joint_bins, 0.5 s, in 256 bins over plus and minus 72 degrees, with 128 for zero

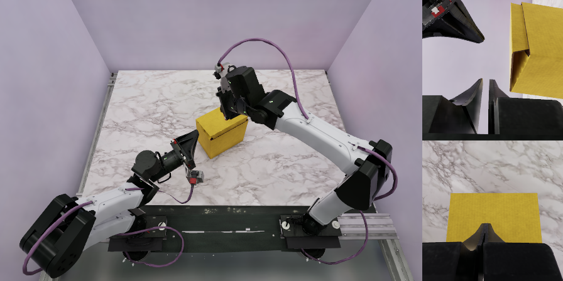R joints 44 94 89 -32 9 9, 345 4 251, 66 43 -61, 53 -85 -3, 0. L joints -33 63 8 59 25 83, 260 92 215, 54 -84 7, -5 -12 -99, 9. Camera -107 49 848, 48 -1 -88, -1 -100 0

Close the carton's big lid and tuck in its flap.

127 129 120 132 127 127 0 132 112 127 114 132 128 26
